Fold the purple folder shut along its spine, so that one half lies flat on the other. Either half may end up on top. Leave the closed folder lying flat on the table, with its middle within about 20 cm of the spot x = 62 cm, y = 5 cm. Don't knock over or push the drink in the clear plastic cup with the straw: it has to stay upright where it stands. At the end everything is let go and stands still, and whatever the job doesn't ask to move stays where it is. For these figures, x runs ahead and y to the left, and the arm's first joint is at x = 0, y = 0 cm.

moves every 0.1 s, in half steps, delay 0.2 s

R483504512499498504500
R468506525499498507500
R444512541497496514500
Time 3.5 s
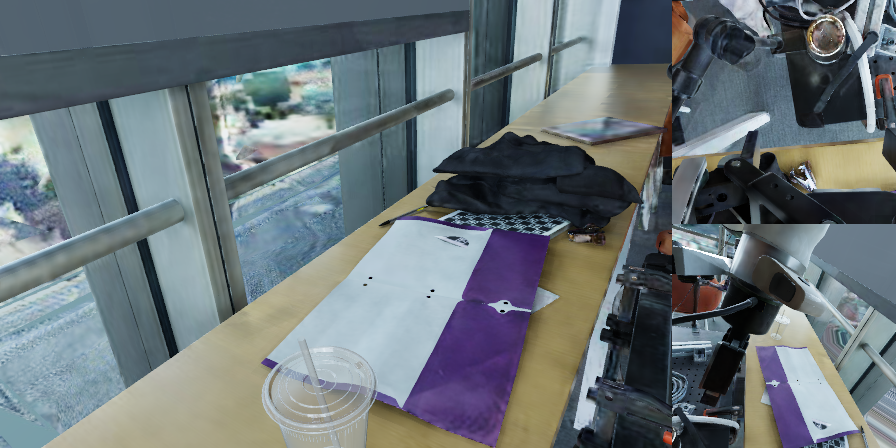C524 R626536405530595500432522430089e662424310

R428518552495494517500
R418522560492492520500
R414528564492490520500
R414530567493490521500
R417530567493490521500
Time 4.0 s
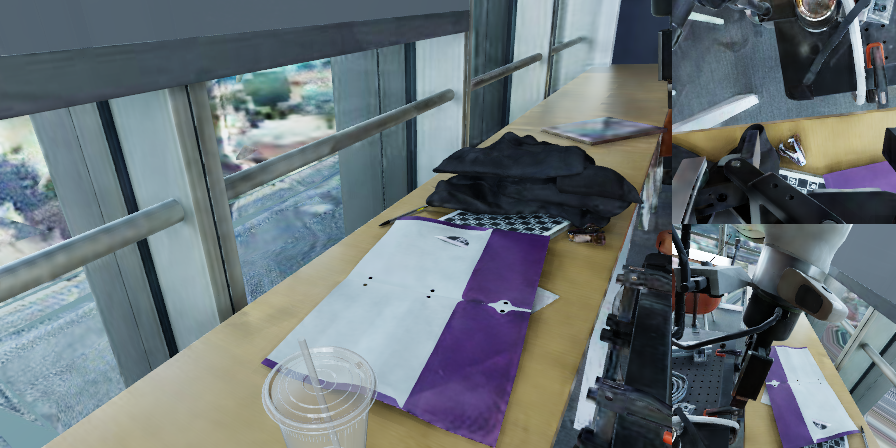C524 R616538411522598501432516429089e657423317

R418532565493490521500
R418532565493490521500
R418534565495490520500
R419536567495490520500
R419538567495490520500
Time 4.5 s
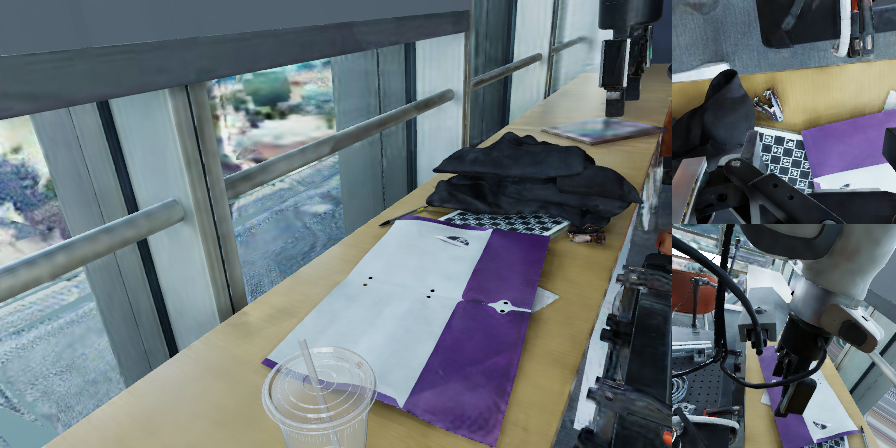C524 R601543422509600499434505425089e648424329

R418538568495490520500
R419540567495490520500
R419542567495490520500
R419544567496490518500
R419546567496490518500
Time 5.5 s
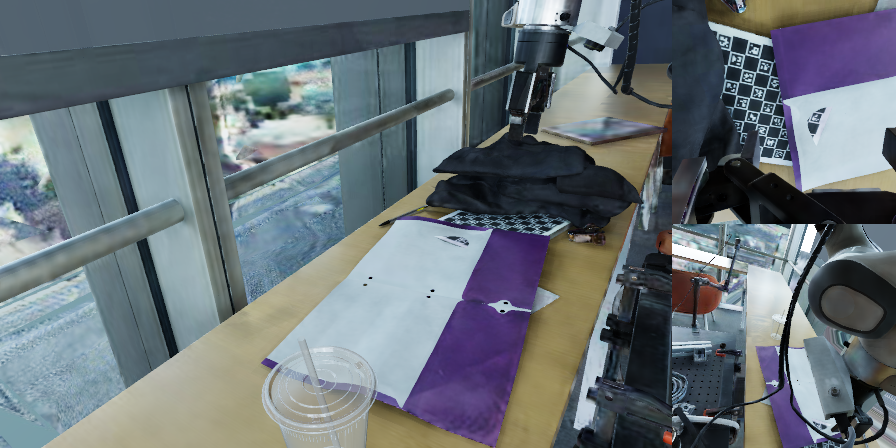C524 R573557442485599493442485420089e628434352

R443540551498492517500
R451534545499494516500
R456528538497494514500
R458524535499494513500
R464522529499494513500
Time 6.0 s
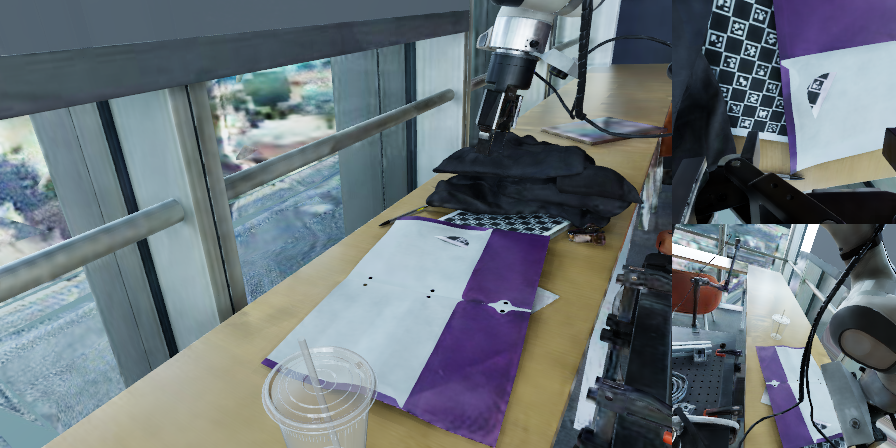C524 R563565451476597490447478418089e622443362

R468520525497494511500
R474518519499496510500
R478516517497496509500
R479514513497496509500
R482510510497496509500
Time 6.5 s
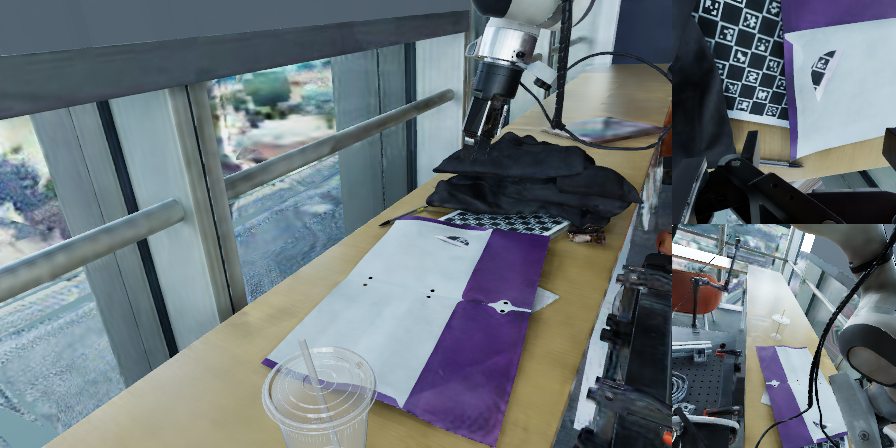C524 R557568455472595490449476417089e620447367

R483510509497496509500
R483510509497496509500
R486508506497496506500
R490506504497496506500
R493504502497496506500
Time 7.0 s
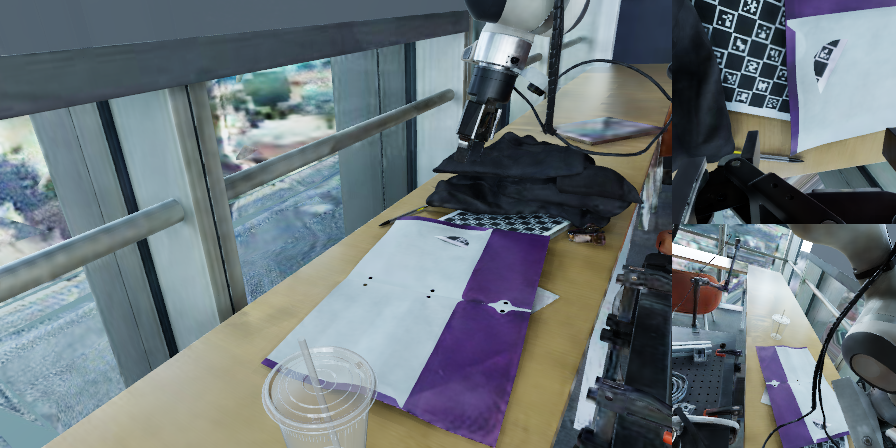C524 R555570457469595490450475417089e620450369

R496504499497498506500
R497502497497498506500
R496502496497498506500
R496502496496496504500
R496502496
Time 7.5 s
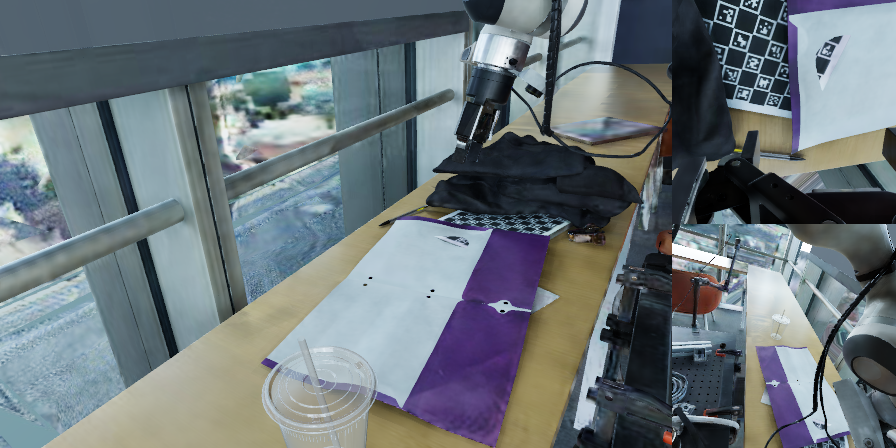C524 R555570458469594490451475417089e619451370

R496502496
R497502497
R497504497
R497504497
R497502497
R497502497
R497500497
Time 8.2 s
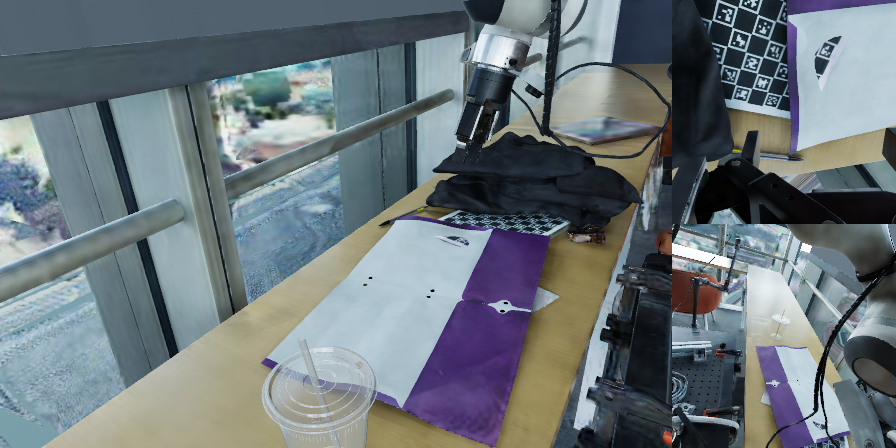C524 R554570458469594489451474417089e620451370

R497500497
R483510500494500506500
R469522503493500507500
R448540511489502512500
R432554518485502513500
R437554520486502512500
R434558525485502513493
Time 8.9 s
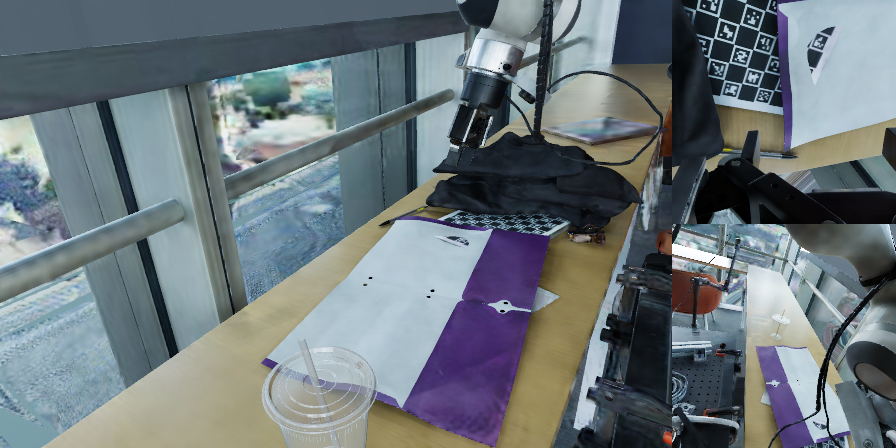C524 R550572458465593486452469418089e619454373

R428560528483504512493
R430554527483504512495
R428560528482506513500
R431560528482508513500
R447550524485508510500
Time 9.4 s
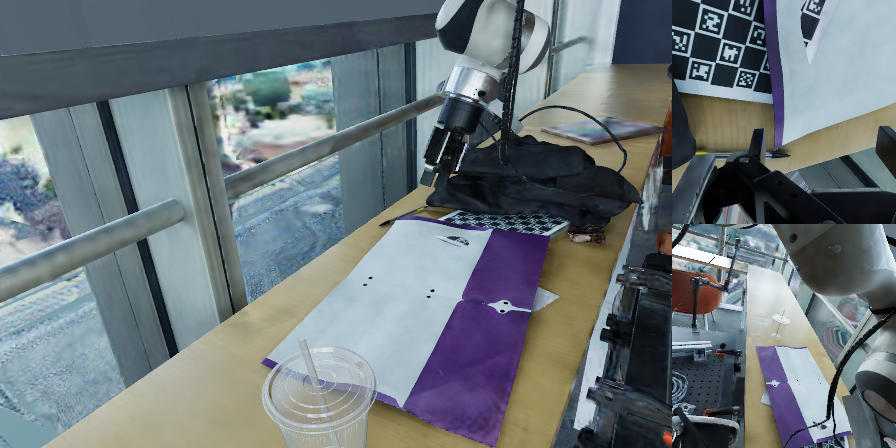C524 R538582460459588477455458421082e615468381

R457548522485508510495
R464542518485508507495
R472532515487506507500
R479530508489506506500
R486534500489506506500
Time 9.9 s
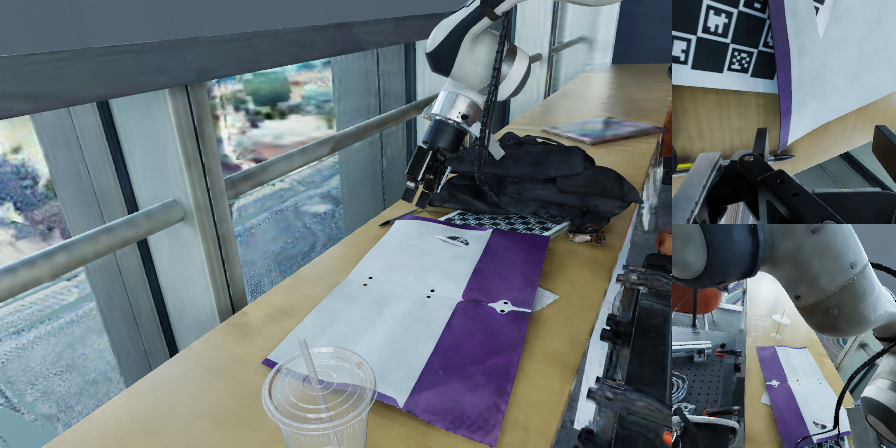C524 R530591463452583471456449426077e614483387

R493536496489506503500
R496536490490504502500
R500536486492504500500
R500532486494504500500
R501526484494504500500
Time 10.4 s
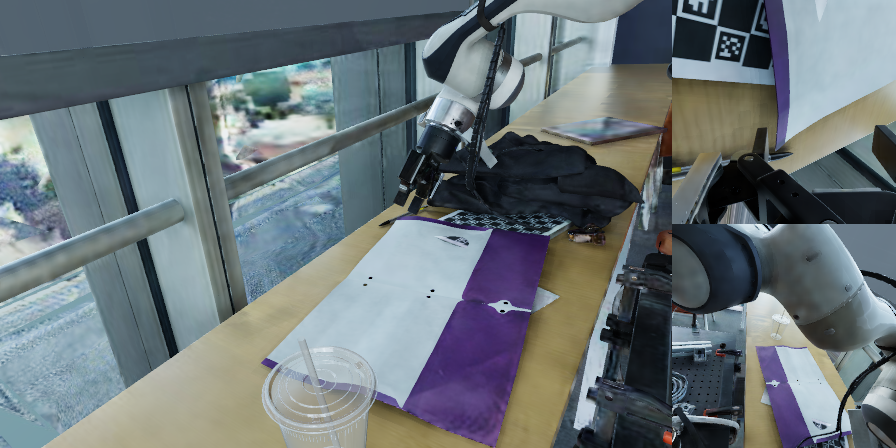C524 R527593463449580468458445428077e613489388

R501520484
R503516489
R504514490
R505512491
R506512494
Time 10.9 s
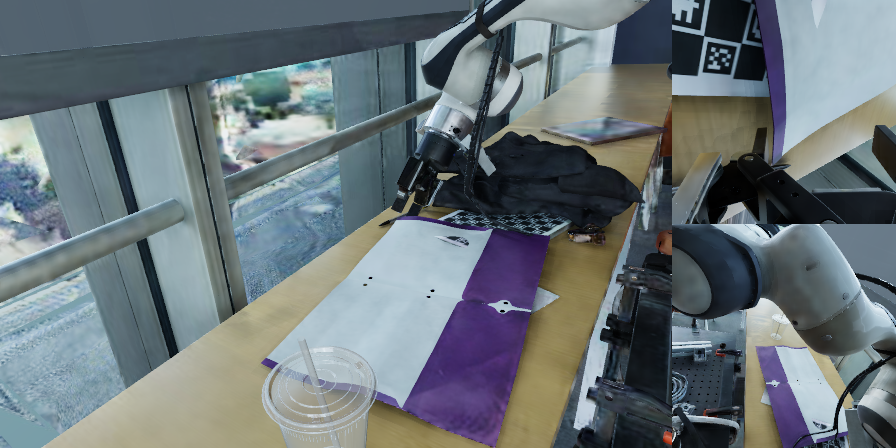C524 R525595461448579467458443430077e613491388

R506512494
R506512494
R506512494
R504512493
R506510494
R504508496
R504506498
R504502501
R504502501
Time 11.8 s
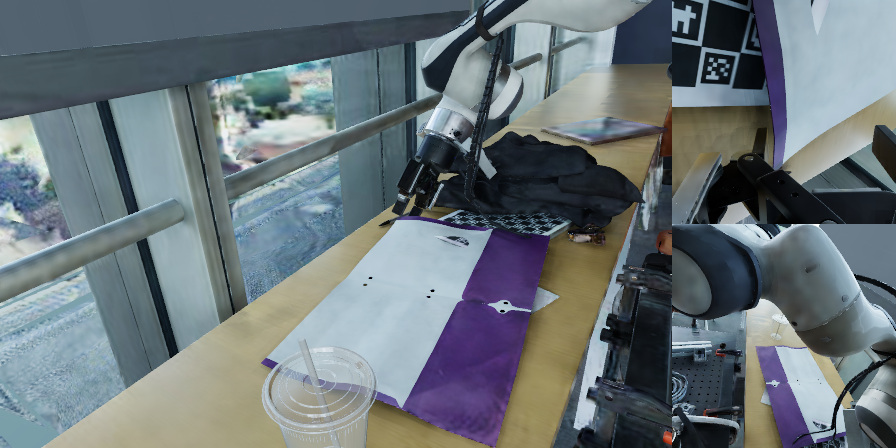C524 R526597460448579466457442430077e613491388

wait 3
R503502500501502499460
R503500500501502499460
R503498500501502499460
R504498498501502499460
R503496497499500499460
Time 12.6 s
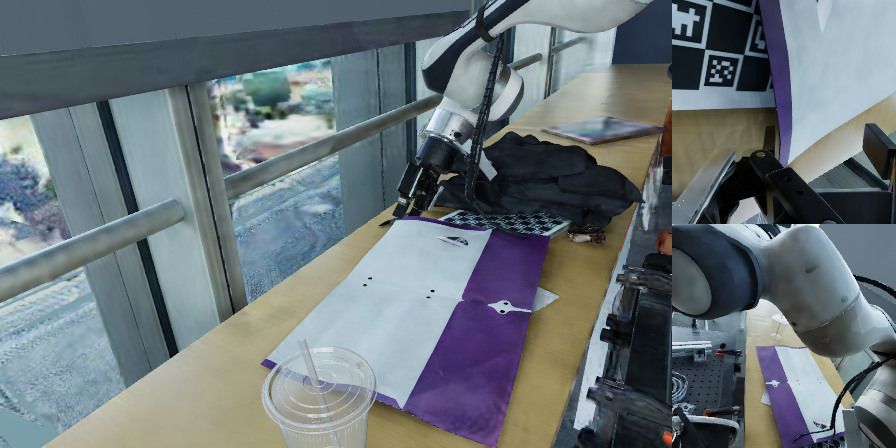C524 R526597460448579467457443430061e613491388

R503496497499500499460
R503494497499500499463
R503494497499500499473
R503496497500500497477
R504496496500500497477
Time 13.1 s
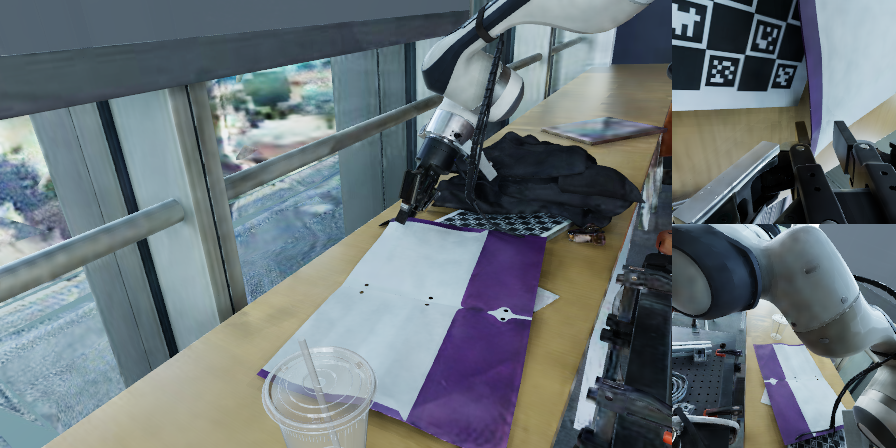C524 R526597461448579467457443431024e613491388

R504496496500498497477
R504496496
R504496496
R504498496
R504498496
R507482498497498492490
R511466500495498487490
R507440496494498486490
R504422493494498483490
R503406494497498486480
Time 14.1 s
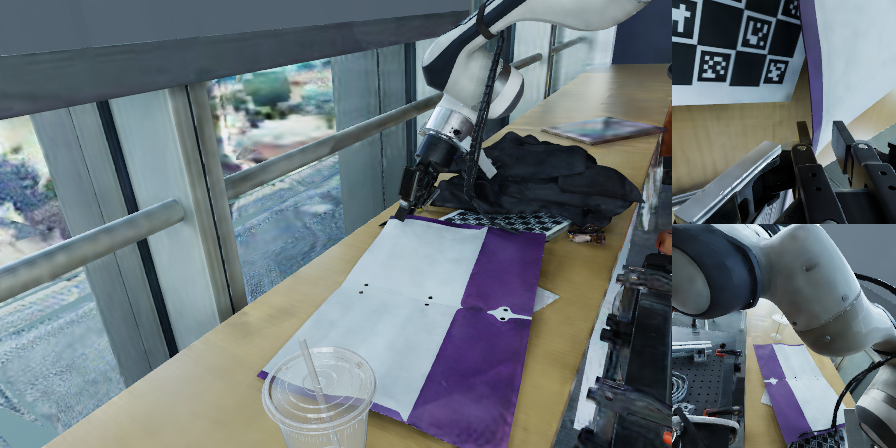C524 R525595460448578466456441432021e613490388

R504396498500498486482
R510390507501498487484
R516388512501498487486
R522388518505498486488
R523390522507498484489
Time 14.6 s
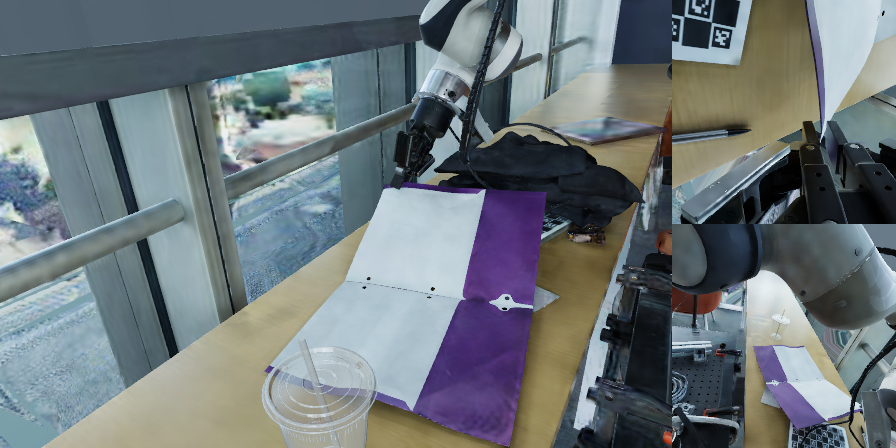C524 R524576461449578465455441433012e614482387

R516398510519498477491
R508406497529496470492
R492420468540496464493
R480432445546498461494
R477448423549500464495
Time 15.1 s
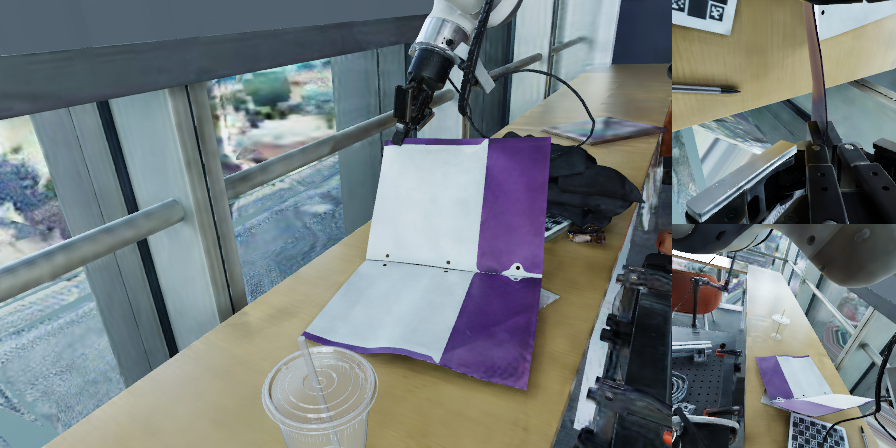C524 R524557465455585471453450427006e614472382

R485460411549500466495
R501472424539502474495
R508480422539502477495
R511486422541502478495
R514490433536502479495
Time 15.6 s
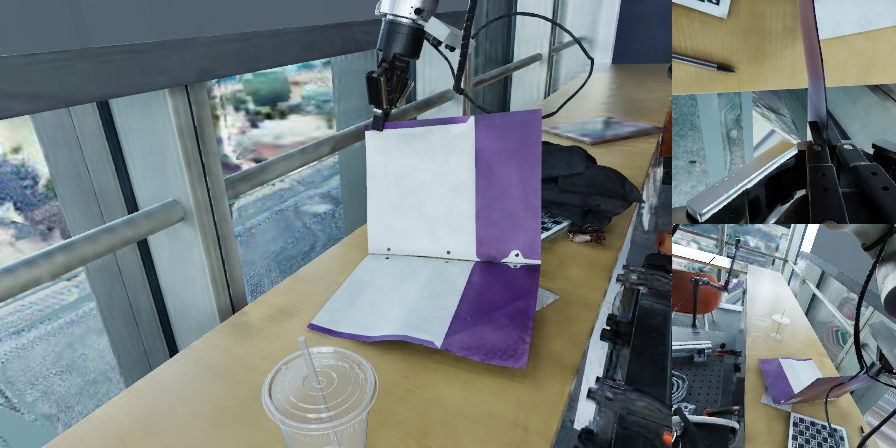C524 R515547453471596496448481417006e608455365

R510496426538502478495
R505502422541502478495
R509504433535502481495
R507518429536502477529
R511530428539504474529
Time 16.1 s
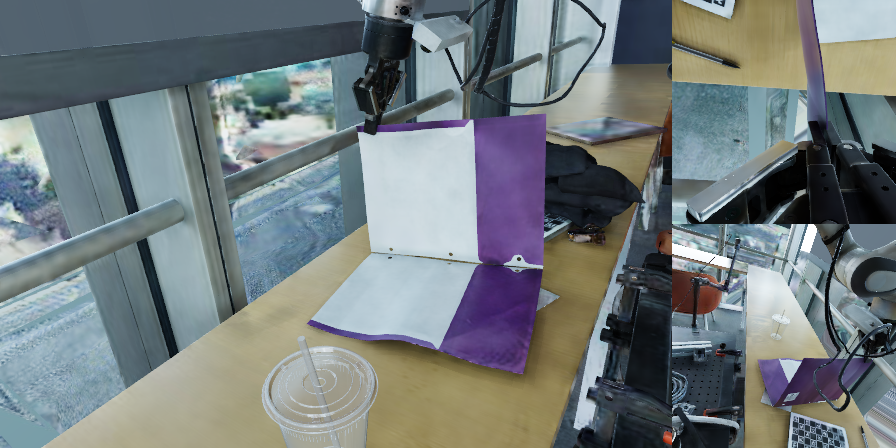C524 R511545439481596519448506415005e607445351

R514528447531504480528
R497522442528494482521
R487512441526486481512
R489500459522488485500
R481506451524486484500
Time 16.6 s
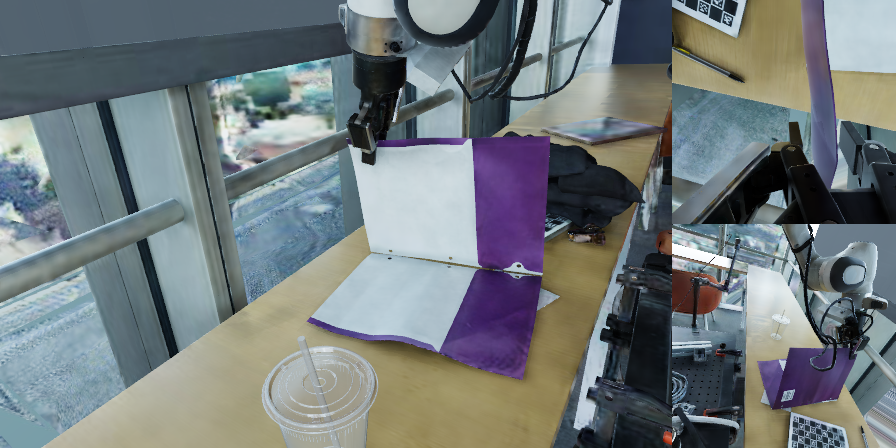C524 R511552426494593536452529417035e603443341

R478514445524484481500
R482510461520488485500
R478520454519486483507
R479526452519484480507
R482518466517488483506
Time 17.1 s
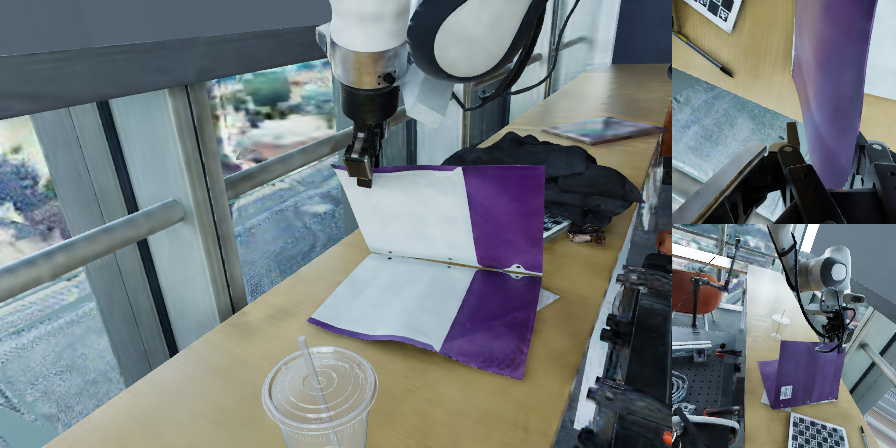C524 R508557415499589545465542416037e600443335

R482528461518488481508
R484534459519486480508
R484526471518488484507
R482538469519486483509
R484546473521486481509
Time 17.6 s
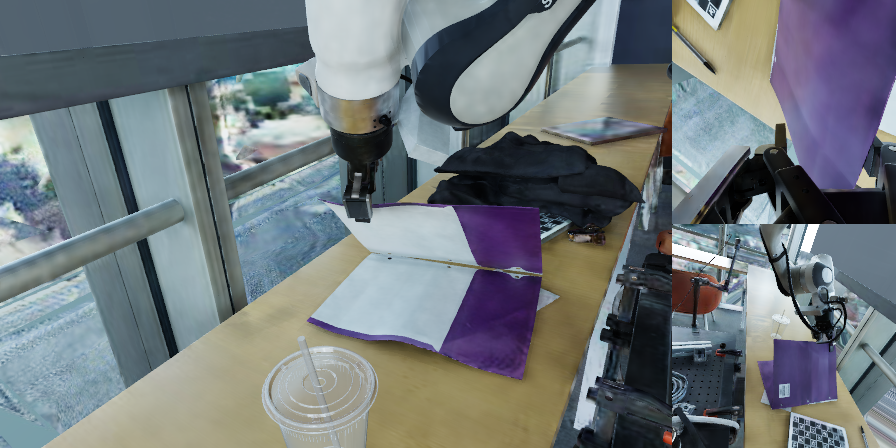C524 R506565405503586551480551416052e596446330

R484538482519488483508
R477548486517494488507
R467554494514498494507
R465546502513500498507
R460556501511500500508
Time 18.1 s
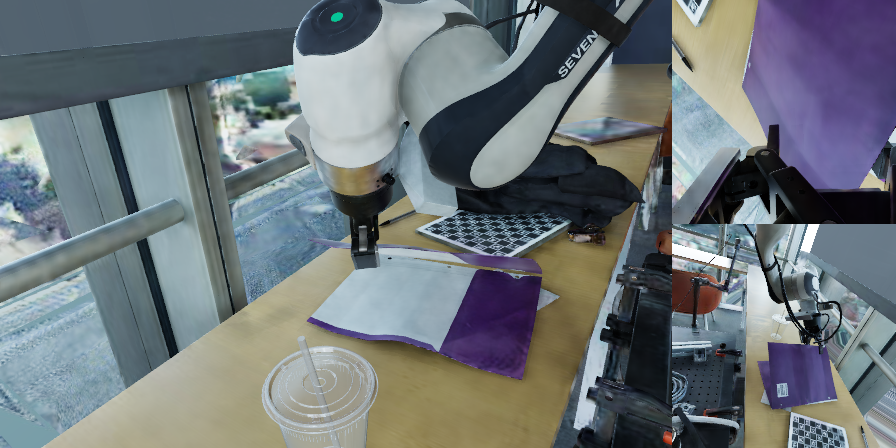C524 R506576397507583555492556417064e590452327

R456564499510498501507
R456562497510498504509
R456560497510498504500
R459544499510498504500
R460530501509498503500
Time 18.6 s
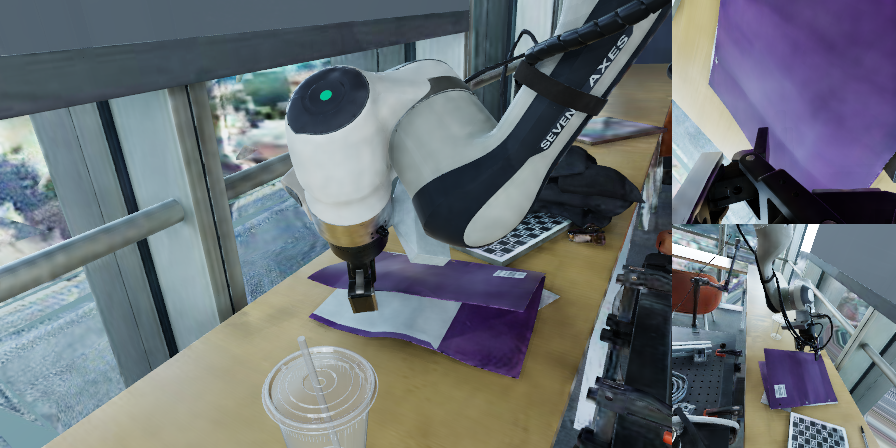C524 R505589395509582557493557418077e584460326

R457512495507498504500
R457502490506500506500
R454494481504500507500
R454492473502500507500
R453492468499500507506
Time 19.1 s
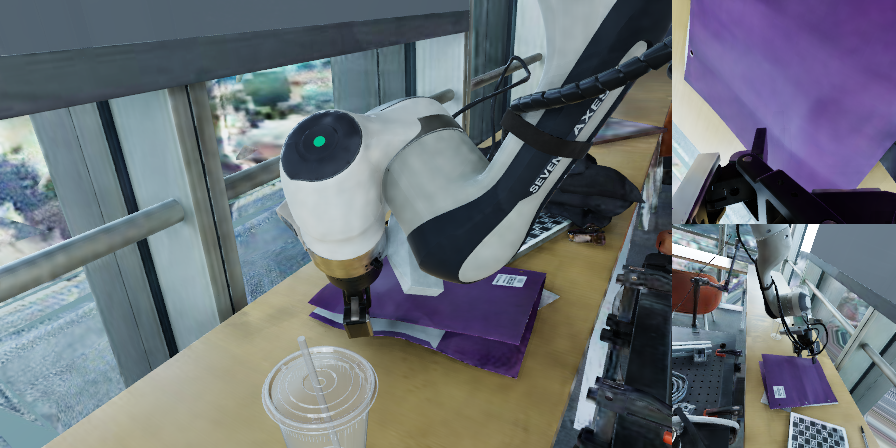C524 R502596394509582557494558419078e580466325

R454492467497502509506
R458482471493502510509
R463472475492502511500
R469452484489502512505
R476432488486502512500
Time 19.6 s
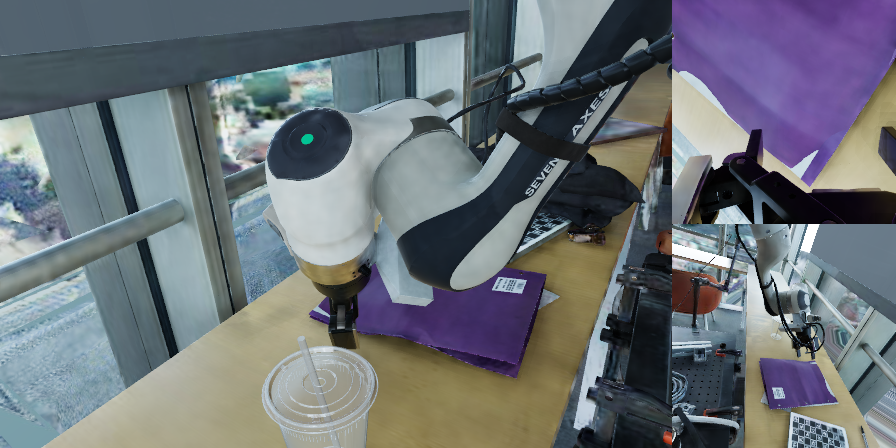C524 R497596388505583555492555417086e580465325

R481416493486500512500
R491410495486498509500
R498420493489498506500
R501434490490498504500
R504456487493498502500
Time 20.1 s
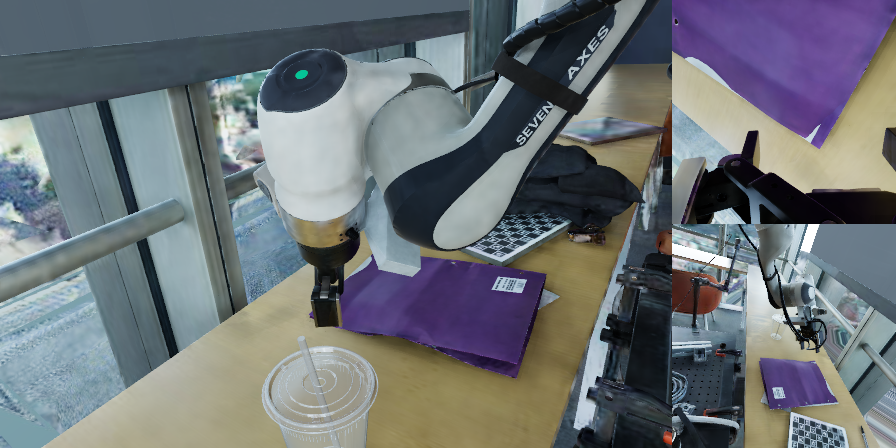C524 R493586388501587550487549414089e584460327

R504474487494498500500
R503484489
R501488490
R498488493
R497486494
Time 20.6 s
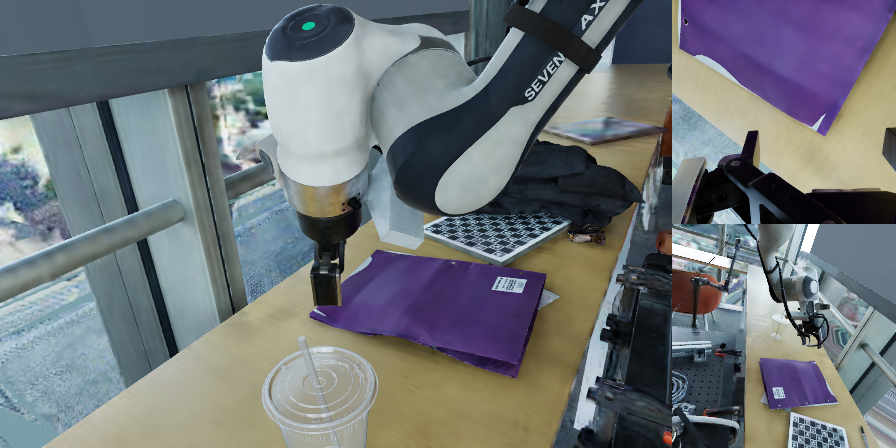C524 R494581387499588547486546413089e587456328

R497484494
R497484494
R497484494
R497484494
R497484494
R498486496
R501490499
R503496500
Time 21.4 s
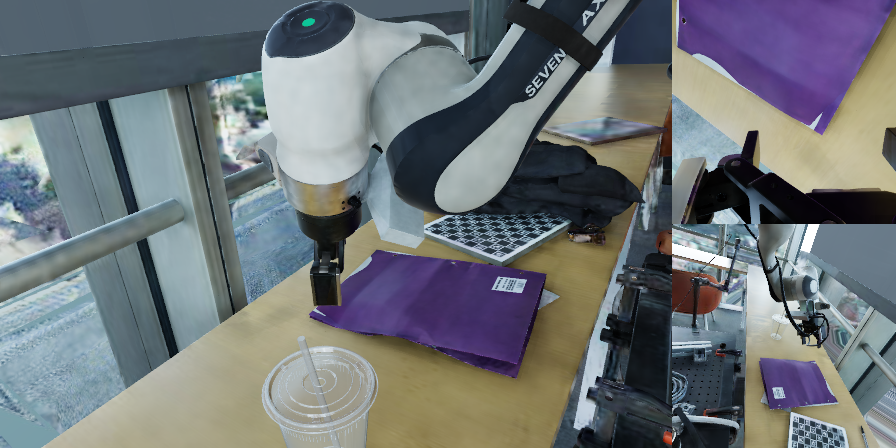C524 R493580386499589546486546412089e587455328

R504500501
hold
hold
hold
hold
hold
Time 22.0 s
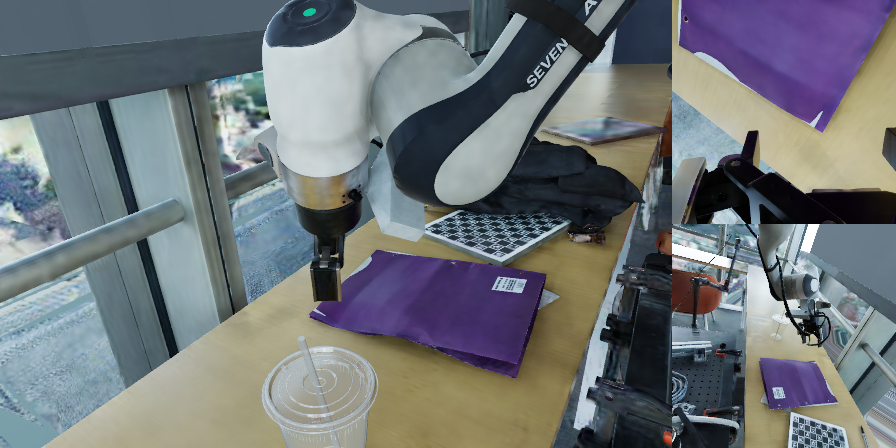C524 R494579386499589546487545412089e588454329

hold
hold
hold
hold
hold
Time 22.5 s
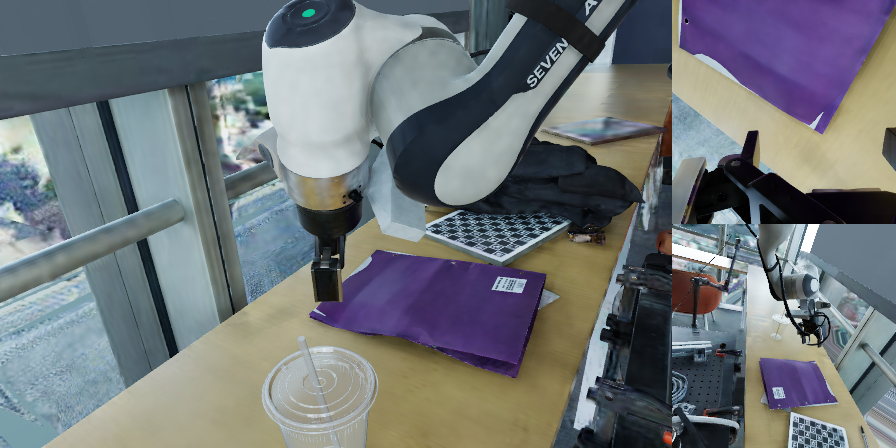C524 R494579386499589546487545412089e588454329

hold
hold
hold
hold
hold
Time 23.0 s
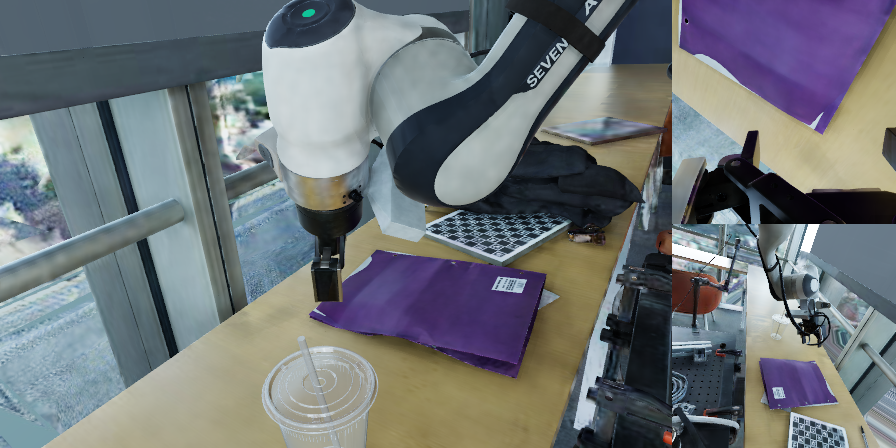C524 R494579386499589546487545412089e588454329

hold
hold
hold
hold
hold
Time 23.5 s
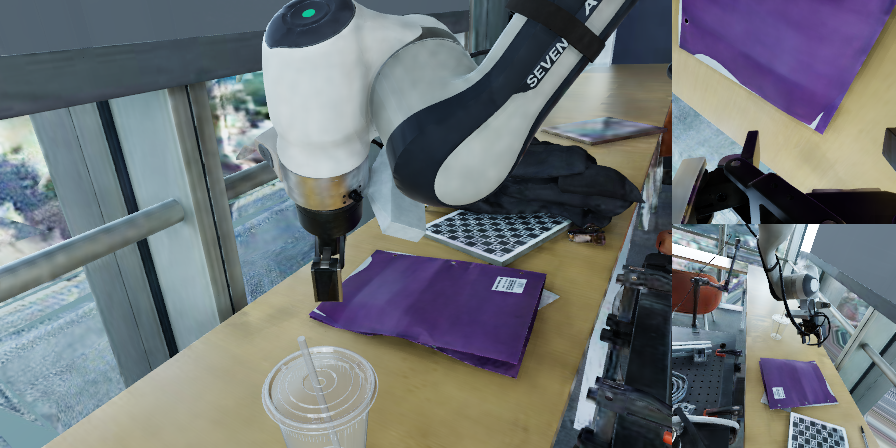C524 R494579386499589546487545412089e588454329

done
